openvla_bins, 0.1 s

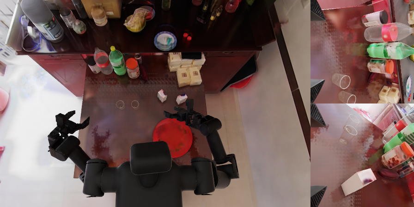R 88 43 1265, -70 -26 67, 71 -25 65, 103. L -468 66 1158, 33 -52 79, 92 36 -14, 103. Camera 1357, 1 -32 -95

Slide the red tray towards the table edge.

131 132 134 118 129 132 255 128 128 128 128 128 128 255
